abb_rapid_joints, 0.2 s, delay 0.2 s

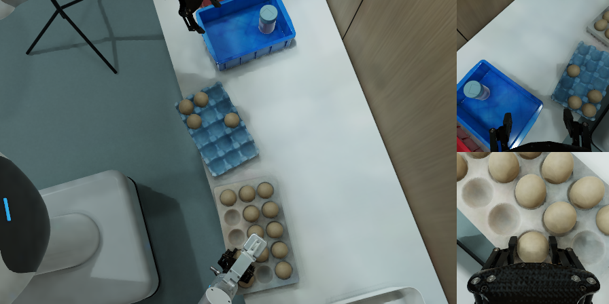R joints 66 53 -92 -88 74 39 2, 502 -199 48, 39 32 -86, 64 -77 0, 39. L joints -59 54 40 -64 -17 42 -70, 582 363 262, 46 -45 -77, -71 -71 0, 71. Camera 470 -191 1230, 7 22 -97, 96 -29 0
T_ROB_R: MoveAbsJ [65.8,53.5,-91.6,-88.4,74.2,39.2,2.0], vmax, fine, tool0;
T_ROB_R: g_MoveTo 39.1;
T_ROB_L: MoveAbsJ [-58.9,54.2,39.8,-63.6,-17.0,41.6,-69.9], vmax, fine, tool0;
T_ROB_L: g_MoveTo 71.0;

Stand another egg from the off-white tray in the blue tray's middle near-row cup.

T_ROB_R: MoveAbsJ [69.4,55.5,-89.6,-93.0,76.8,44.7,0.9], vmax, fine, tool0;
T_ROB_R: g_MoveTo 33.1;
